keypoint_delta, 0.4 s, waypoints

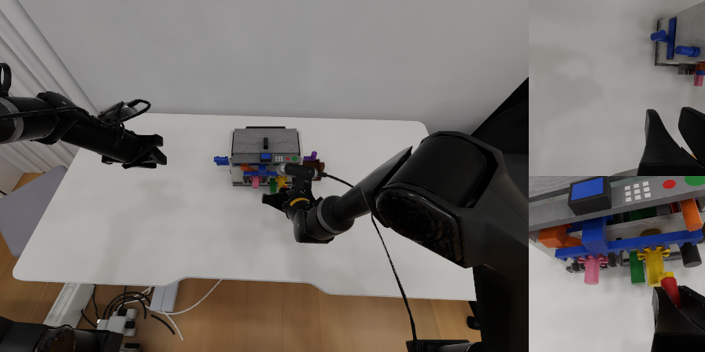R 55 592 332, -16 69 71, 97 23 -1, 13. L -245 478 352, 37 89 27, 92 -39 4, 22. Camera 684, 0 84 54, 100 0 0

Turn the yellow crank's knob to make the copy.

R491499502501498502487496502 L500500500496502500504498500
